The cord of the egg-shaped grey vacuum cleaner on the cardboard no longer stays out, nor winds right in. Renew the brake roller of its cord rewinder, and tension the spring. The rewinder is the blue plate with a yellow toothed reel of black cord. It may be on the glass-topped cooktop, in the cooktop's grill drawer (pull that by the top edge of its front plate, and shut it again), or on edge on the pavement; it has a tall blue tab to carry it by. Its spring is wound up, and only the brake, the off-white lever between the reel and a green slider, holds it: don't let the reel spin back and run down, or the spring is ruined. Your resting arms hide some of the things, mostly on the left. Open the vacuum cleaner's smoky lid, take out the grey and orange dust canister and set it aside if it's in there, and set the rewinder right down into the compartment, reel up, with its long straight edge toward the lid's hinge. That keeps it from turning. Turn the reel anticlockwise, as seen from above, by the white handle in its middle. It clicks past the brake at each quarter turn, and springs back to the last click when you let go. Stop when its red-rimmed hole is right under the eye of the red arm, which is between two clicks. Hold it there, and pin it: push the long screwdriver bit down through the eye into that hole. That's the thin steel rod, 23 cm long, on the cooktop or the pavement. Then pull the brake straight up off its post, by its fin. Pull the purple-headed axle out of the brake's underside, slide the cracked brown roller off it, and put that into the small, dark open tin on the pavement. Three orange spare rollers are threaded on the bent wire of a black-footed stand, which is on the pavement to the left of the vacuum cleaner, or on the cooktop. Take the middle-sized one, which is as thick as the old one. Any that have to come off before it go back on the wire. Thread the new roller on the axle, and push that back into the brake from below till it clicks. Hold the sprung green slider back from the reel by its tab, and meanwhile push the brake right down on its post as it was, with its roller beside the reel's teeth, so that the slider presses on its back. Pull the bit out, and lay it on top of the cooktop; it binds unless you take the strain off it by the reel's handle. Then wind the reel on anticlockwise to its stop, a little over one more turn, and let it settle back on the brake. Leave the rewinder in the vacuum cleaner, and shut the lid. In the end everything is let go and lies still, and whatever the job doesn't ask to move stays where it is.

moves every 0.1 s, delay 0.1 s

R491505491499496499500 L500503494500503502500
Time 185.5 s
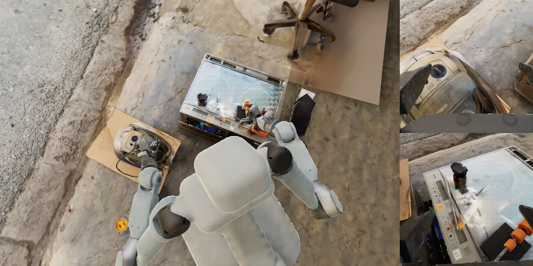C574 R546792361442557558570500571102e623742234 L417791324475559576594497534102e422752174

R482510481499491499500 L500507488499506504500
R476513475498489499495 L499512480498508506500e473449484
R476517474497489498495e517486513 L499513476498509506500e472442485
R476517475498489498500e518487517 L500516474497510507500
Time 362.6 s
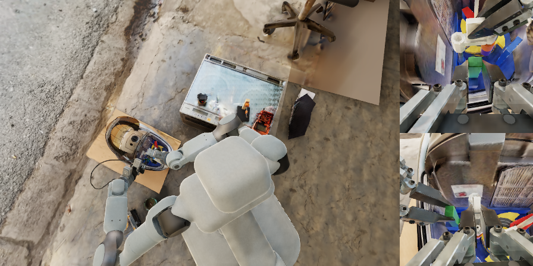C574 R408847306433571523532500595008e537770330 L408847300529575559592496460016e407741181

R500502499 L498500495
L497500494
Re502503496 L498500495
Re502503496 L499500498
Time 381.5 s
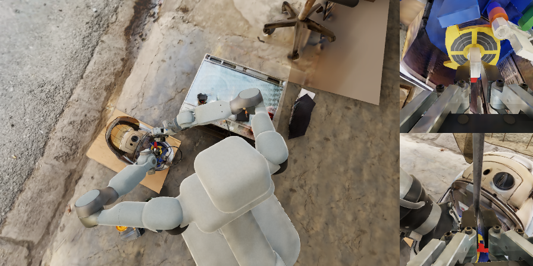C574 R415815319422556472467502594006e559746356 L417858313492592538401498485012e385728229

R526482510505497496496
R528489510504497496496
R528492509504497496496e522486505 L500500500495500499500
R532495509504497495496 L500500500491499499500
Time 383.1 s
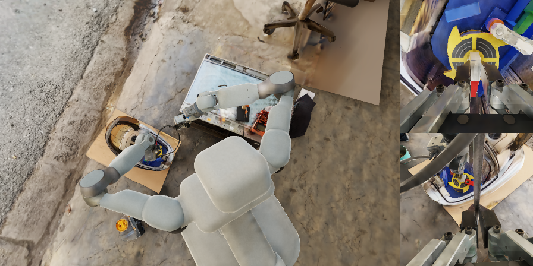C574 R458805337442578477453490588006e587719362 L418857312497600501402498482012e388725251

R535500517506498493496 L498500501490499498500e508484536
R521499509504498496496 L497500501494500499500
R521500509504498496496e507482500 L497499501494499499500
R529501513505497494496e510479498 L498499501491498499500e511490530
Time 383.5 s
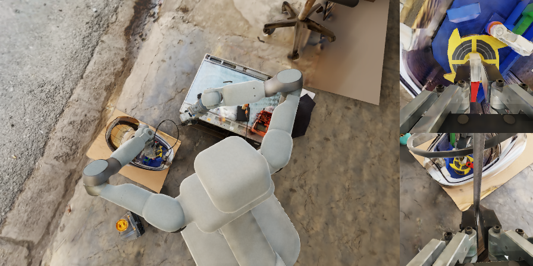C574 R468805342448583481449488585006e592713361 L418857311500599490402498480012e391720262

R534501518506497493496 L498499501490499499500e518477547
R520500511503498496496 L497499502494500499500
R521501511503498496496 L496500502500497501500
R528502515505497494496 L497500501504493502500e499487501
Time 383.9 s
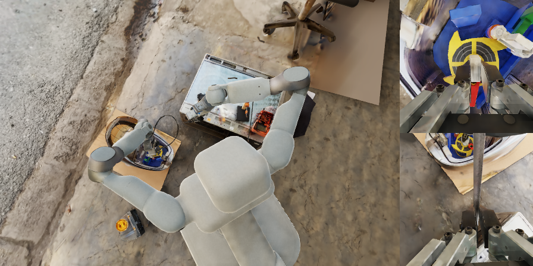C574 R480805349456589485444486582006e597707360 L419857312502598483403498476012e394715271

R533502519506497493496 L497499501506491502500e497484499
R520502511504498496496 L497499501504495502500
R520503512504498495496 L497499501504495502500
R528504515505496493496e506486497 L497499501505493502500
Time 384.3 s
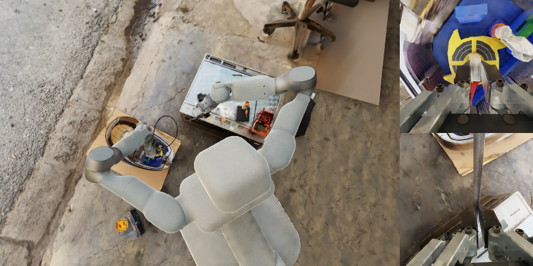C574 R491806355464593490439485578006e601702358 L419857312502599490406498467012e393712270

R532503520506497493496 L497499500506492503500e496492494
R521502513504499496496 L497499500504495502500e499492500
R520503512504498495496 L497499500503495502500
R527505516506496493496 L497499500504493503500
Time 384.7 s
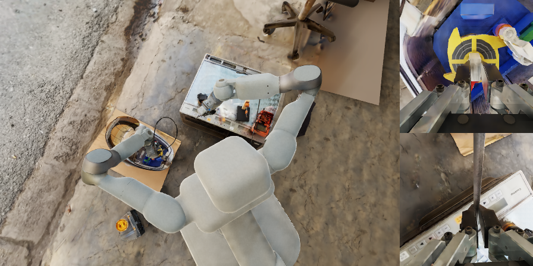C574 R499806361471595495436484575006e603699357 L419857312500600496409498459012e392711268

R531506521507496493496 L497499500505492503500
R520504512504498495496 L497499500503495502500
R519505512504498495496 L498499500501487501500
R525506519506497493496 L499499500500477501500
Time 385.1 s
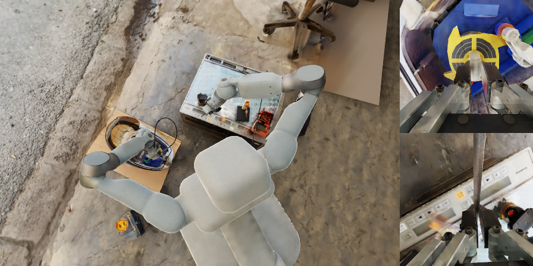C574 R510808368480598502430484570006e605697356 L419857312498600500418498443012e390711265

R531508521506497492496 L499500500500474500500
R519505515504498495496 L498500500500485500500
R519506515504498495496 L498500500500485500500
R525508520506497493496 L498500500500477500500
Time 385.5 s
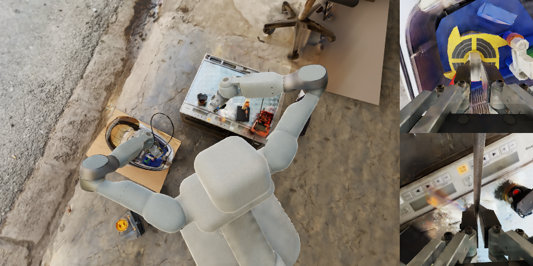C574 R519810376488599509426485565006e606695355 L420857312498600500438498422012e389714262

R530510523507497491496 L498500500500474500500
R519507514504498495496 L498500499499484501500
R518508515504498495496e502504499 L498500499499484501500
R524510522507496493496 L498500499500477500500e497511488
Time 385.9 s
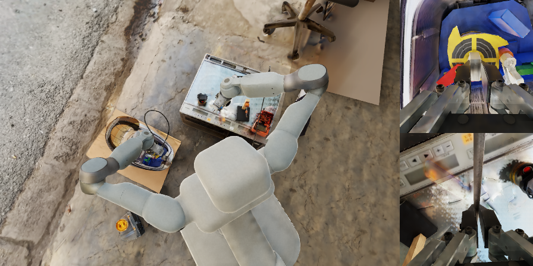C574 R526812382495599516422486561006e606695355 L420857313498600499460498409012e388716259

R528512524507496491496 L498500499500474500500e497513485
R519509513504498494496 L498500499499484500500
R517509515505498494496 L498500500499484500500
R521511522507497493496 L498500500500476500500
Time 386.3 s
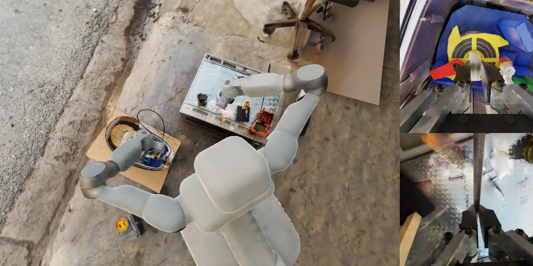C574 R535816391504596526417489555006e605696355 L421857313499600498493498400012e388720255

R526514525507497491496e497507503 L498500500500474500500
R518510515504498494496e499508501 L498500499500485500500
R515512514504498495495 L499500499500484500500
R520513523507496493496 L498500499500476500500
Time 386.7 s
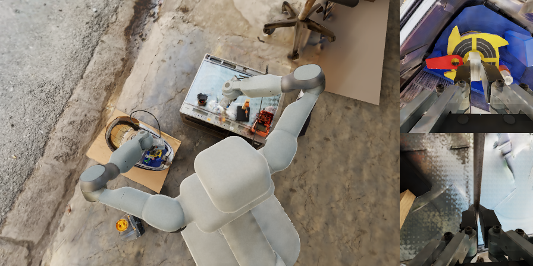C574 R541819398510594533414491551006e603697357 L421857314499600498518498402012e388723252

R526517525508496491496 L499500499500474500500
R525518524507497490496 L499500499499472500500
R524520524507497490496 L499500499499469500500
R520517522507497492495e495516503 L499500499500474500500
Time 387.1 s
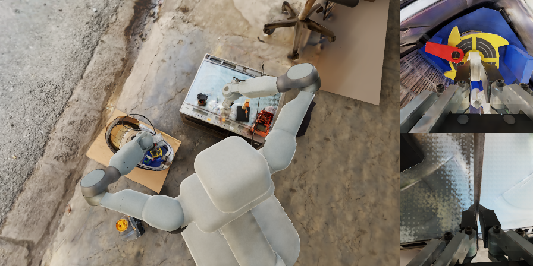C574 R549825409519588544410497544006e599700359 L421857315501600498557498418012e388724252

R516520513504498495495e499519501 L497500497499471501500
R510524507502500498495 L497500497499465501500
R506520504 L498500497499460501500e504484516
R504516502 L498500497499459501500e500497502
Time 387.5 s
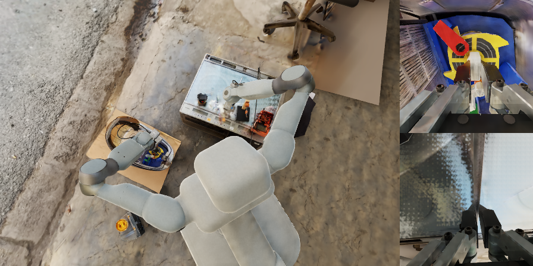C574 R553834412522585548409499542006e597706360 L420857316502600499593498462012e388716258

R502509502 L499500497499458500500
R502503501e503508498 L500500498499461499500
R501500502e505507497 L501501498500461499500
R502501500 L501501499500460500500e499506494
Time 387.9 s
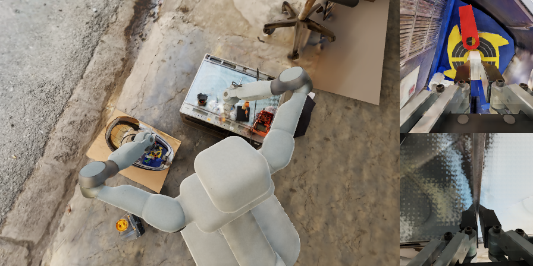C574 R553835412522585549409499542006e597708360 L419857316502600500597498522012e388719256

R502501500500500499509 L501501499501471500500e499502497
R502501501 L502501499503482501500
R501500501500500500514 L502500499504484501500
R501500501500500500507e505505497 L502500498503484501500
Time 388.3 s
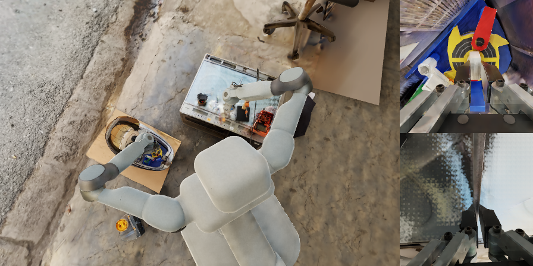C574 R553835413522584549409499542012e597709360 L418857317500600504586498550012e387721253

R501500500500500500509e506506497 L502501499503483502500
R500501498 L502501499503484502500
R500496498 L502501499503484502500
R499492497 L502501499503483502500
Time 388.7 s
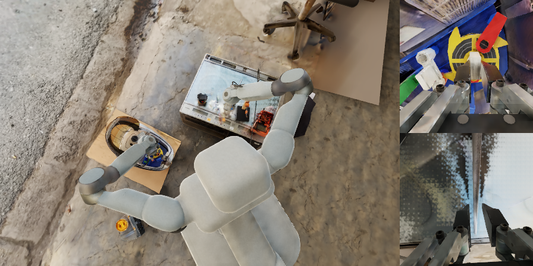C574 R554835412522585548410499543018e599709359 L417857317495600508574498568012e387723250

R497482495 L503500499502485501500
R496474494 L503500499501487500500e501512492
R495469495e518496491 L502501499500489499500e502512492
R495471495e518499490 L502501499500491499500
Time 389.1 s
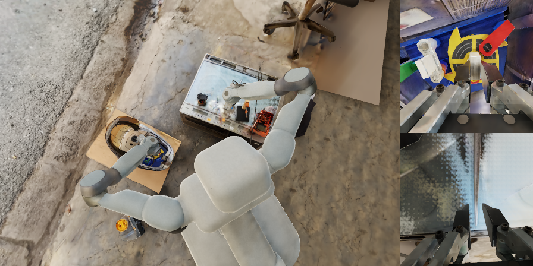C574 R553825410523584548410500543018e602706357 L417857316492599509558498581012e387726248

R495476495 L502501499500493500500
R495480496 L502501499500495500500
R497487500 L502501499
R498489500 L502501499499501499514e501507495
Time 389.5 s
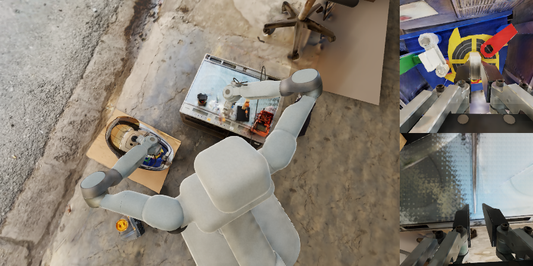C574 R552819408522585548410500543018e606704355 L417857316491599509553498585012e388728247

R499489499 L502501499499503499513e501507494
R498488500 L501500500500502500509
R498490500 L498499501500502500500
R499491501e506504496 L499500501500503500500
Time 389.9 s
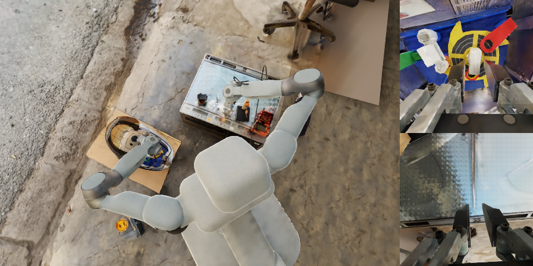C574 R552815408522585548410500543018e607703355 L418857316492599508556498583023e388729246

R499492500e506504496 L497500501
R499493499 L497499501500503500500
R499493500 L497499501500503500500
R499494501 L497499502
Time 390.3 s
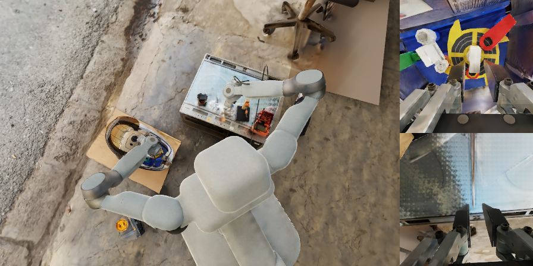C574 R552813407522585548410500543018e608703354 L418857316493599508559498580023e388729246

R500496501 L497499501501505501516
R500498501 L497499502501508501516
R500498502 L499500500500505500511
R500498501 Le500503497
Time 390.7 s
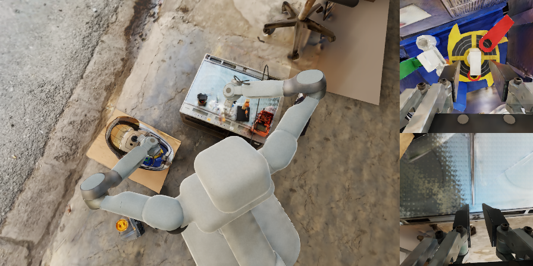C574 R551812407522585548410500543018e609703354 L418857316493599509565498576038e387728246

R500498501
hold
hold
hold
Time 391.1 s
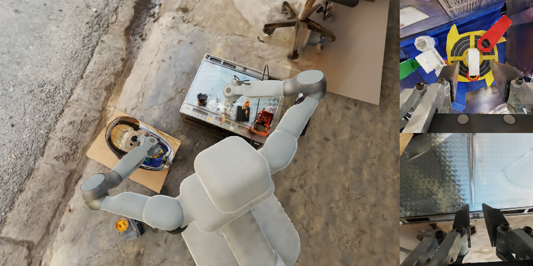C574 R551812408522585549409499543018e609703353 L418857316493599509565497576038e387729245

L499500499498508499500
L500500499497515498500
L498499502498517498500
L498499502498517498500
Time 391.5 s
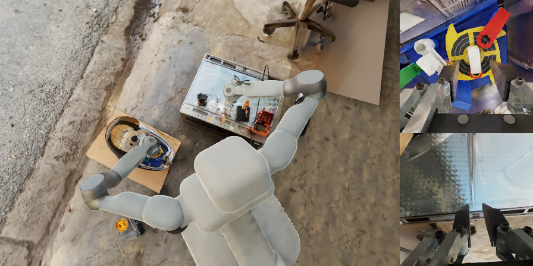C574 R551812408522585549409499542018e609703353 L419857316497600507577498563038e387727246

L498499502497517498500
L499499502496518498500
L500499503496518498500
L499500502496517498500
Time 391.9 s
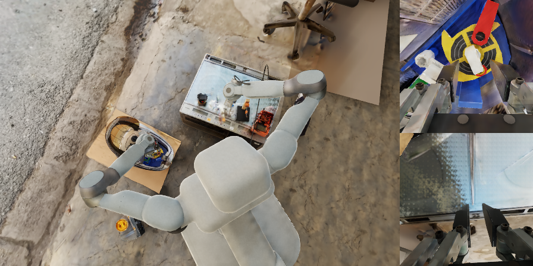C574 R551812408522584549409499542018e609703353 L419857316502600501591498541038e387724249

L499500502498531500500
L498499502500545500500
L501499499499549500500
L498499499499549501500
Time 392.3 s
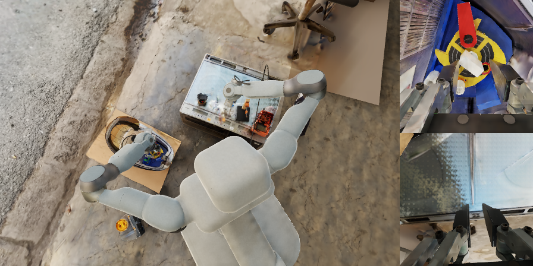C574 R551812408522584549409499542018e609703353 L420857316502600499597498474039e389717258

L498499498499549501500
L498499498499548500500e514466538
L498499498499549500500e518467540
L494498498500550502500
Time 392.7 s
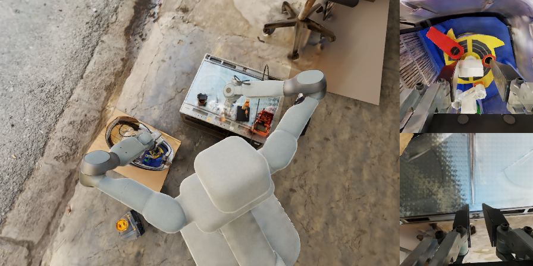C574 R551812408522584549409499542018e609703353 L422857315501600498561498421039e393707270

L495499497499549502500
L498499496499549501500
L498499498499549501500
L497499497499549501500
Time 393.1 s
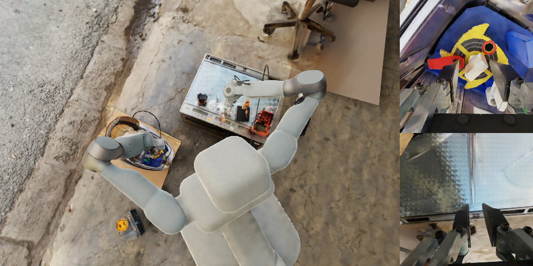C574 R551812408522584549409499542018e609703353 L420857313498600499481498402039e401698283

L499499498499549500500e514492515
L497499498499548501500e511494511
L499500500500527500500
L500499501500506500500
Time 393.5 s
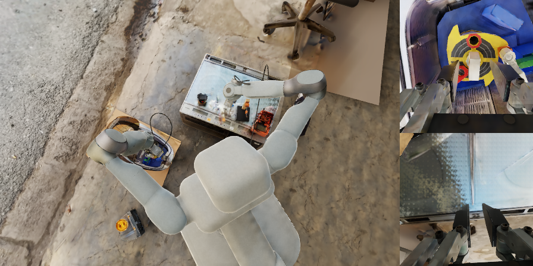C574 R551812408522584549409499542018e609703353 L420857312498600499435498424039e405696287

hold
hold
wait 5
L500500500500500500486
L499499501500500500486
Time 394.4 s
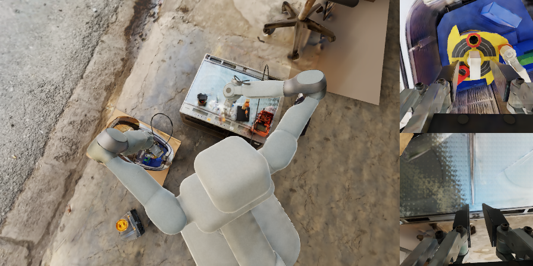C574 R551812408522585549409499542018e609703353 L419857312497600499435498424035e405695288

L499499501500500500474
L500500501500500500481
L500500500500500500488
hold
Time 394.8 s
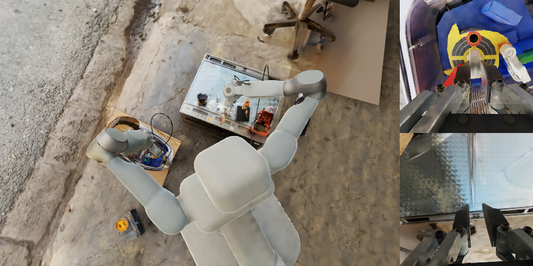C574 R551812408522585549409499542018e609703353 L419857313497600499435498424012e405695288

hold
hold
L500500500500483500505
L500500500500467500500
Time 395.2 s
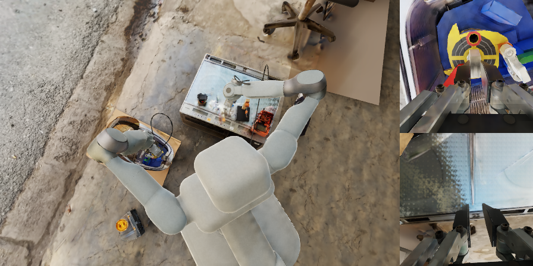C574 R551812408522585549409499542018e609703353 L419857313497600499444497417012e404696286

L501500500500462500500e479513476
L501500500500461500500e479515474
L502500501501461499500
L502501501501462499500
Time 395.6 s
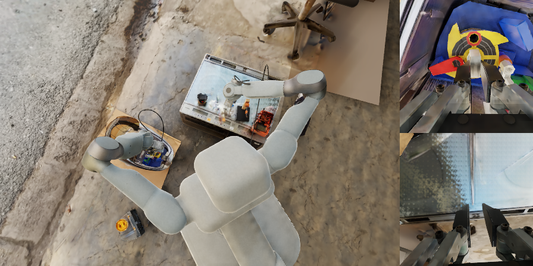C574 R551812408522584549409499542018e609703353 L420857313498600497505497400012e396702277

L501501501500462499500
L501500501500461500500
L501500501501461500500
L502500501501462500500
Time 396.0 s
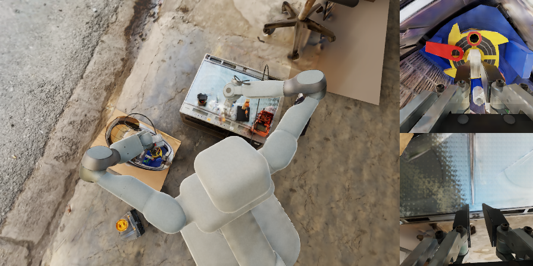C574 R551812408522584549409499542018e609703353 L420857314500600497554498416012e392707269

L502501501501462500500
L502501501501462500500e494515483
L501501501501462499500e498506493
L501500501500463500500
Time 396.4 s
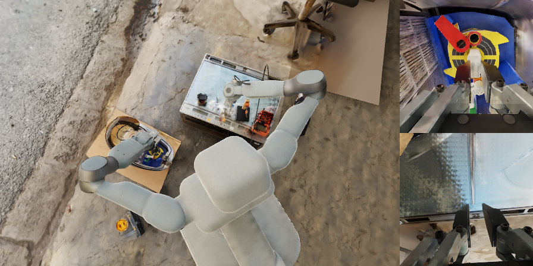C574 R551812408522584549409499542018e609703353 L420857315501600498591498460012e389714260

L501500501500462500500
L501501501501462500500
L501501501501462499500e499506493
L502500501501462500500e500504497
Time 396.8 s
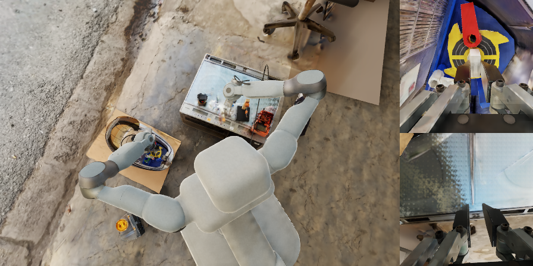C574 R551812408522585549409499542018e609703353 L419857316502600499597498524012e387719255

L501500501502472501500
L501500501504482501500
L501500501504486501500
L502500501503487501500
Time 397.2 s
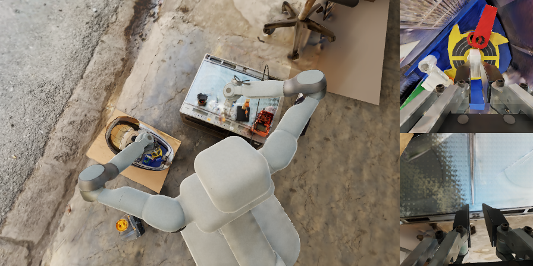C574 R551812408522585549409499542018e609703353 L418857316500600504587498550012e387720253

L502500501502490501500
L501500501502493501500
L501500501502494500500
L502500500501494500500
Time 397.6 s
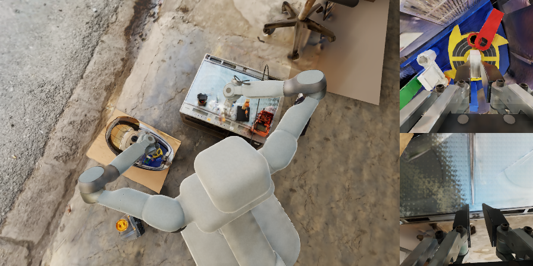C574 R551812408522585549409499542018e609703353 L418857316498600506582498558012e387721252

L501500500501497500500
hold
hold
hold
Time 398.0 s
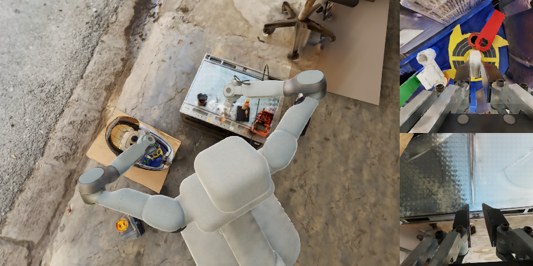C574 R551812408522585549409499542018e609703353 L418857317498600506580498560013e387721251

hold
L501500500499505499500
L501500500497511498500
L501500500497514498500
L501500500497514499500
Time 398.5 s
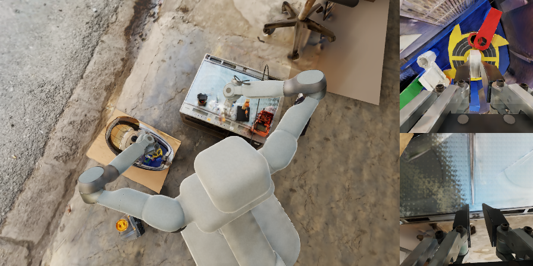C574 R551812408522585549409499542018e609703353 L418857316501600503588498547013e387720253

L501500500497513499500
L501500500496513498500
L501500499497526499500
L501500500499538500500
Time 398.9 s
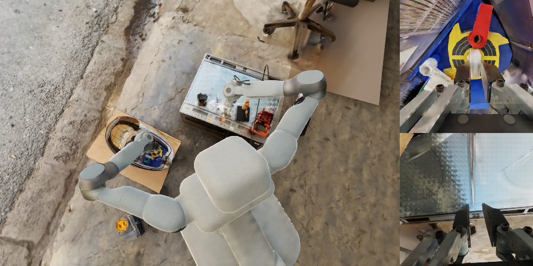C574 R551812408522585549409499542018e609703353 L419857316502600499597498523012e388718256

L501500499500541500500
L501500499500541500500e506477525
L501500500499541500500e510472532
L500499500499542500500
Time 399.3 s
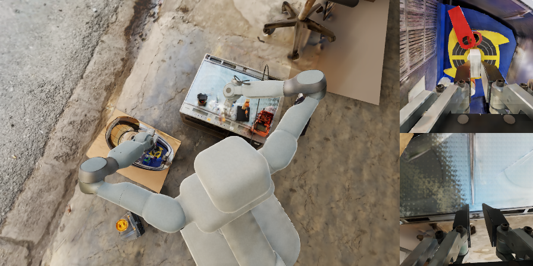C574 R551812408522585549409499542018e609703353 L420857316501600499592498462012e389712263

L500500498499526500514
L500500497499511500515
L499500498500504501511e510485519
L498499500e511483521
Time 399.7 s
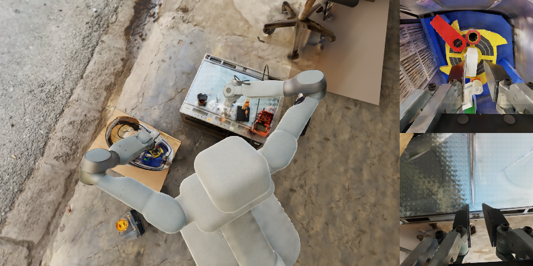C574 R551812408522585549409499542018e609703353 L421857315502600498580497441025e392706270

L495493500
L495490499
L498480501
L498472499e505468505
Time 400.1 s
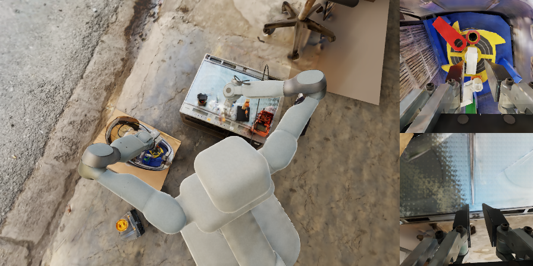C574 R551812408522585549409499542018e609703353 L421853315501600498580498440025e395699274

L498473501e508467509
L496479501
L497490499
L499496499e503494503
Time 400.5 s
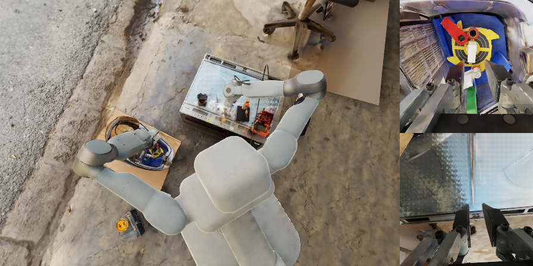C574 R551812408522585549409499542018e609703353 L421845315501600498580498440025e396691275

L498499498e503496503
L498499500
hold
hold
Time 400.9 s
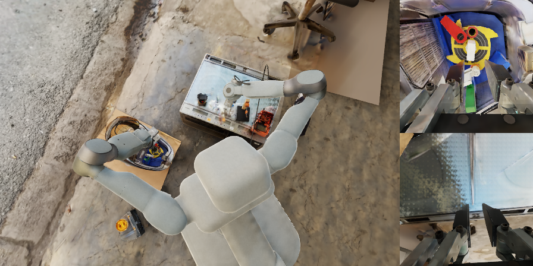C574 R551812408522585549409499542018e609703353 L420845315501600498580498440025e395690274

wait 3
L500497500501499497500
L501494501503498494500
L499489501507496489500
L500485501509494486500e483492465
L497484499509493485500e482494460
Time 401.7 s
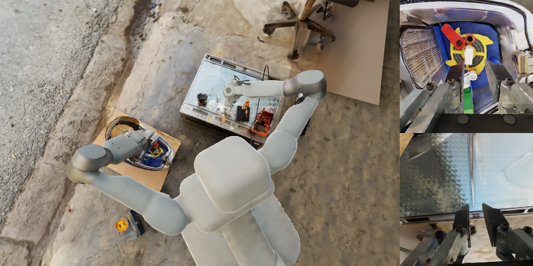C574 R551812408522585549409499542018e609703353 L421840316516599507582491444025e391688265

L499483500510494485500
L497483499511493485500
L498482500511493485500
L497481499511493486500
